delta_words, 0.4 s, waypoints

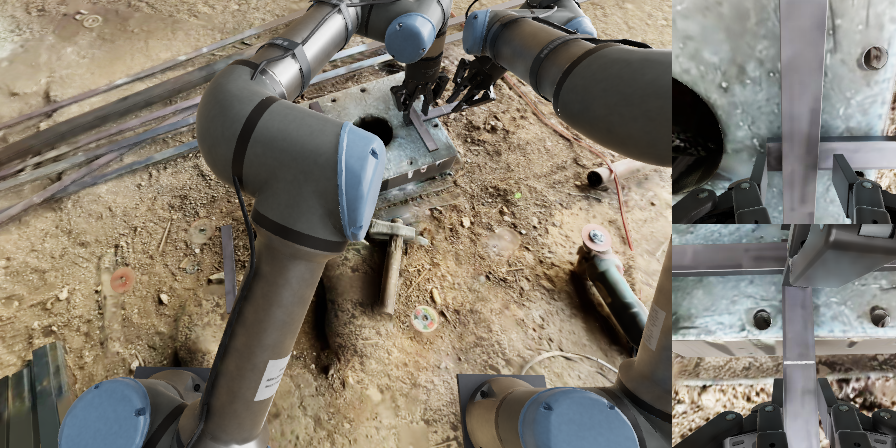R 302 744 651, -46 87 -18, -36 0 93, 25. L 198 733 610, 6 98 -17, 93 0 37, 46. Camera 831, 0 92 40, 100 -1 0

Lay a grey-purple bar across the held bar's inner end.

R right 0 tipaway 0 close 25 L left 20 up 42 near 8 tipaway 6 cw 6 tipleft 2 open 1
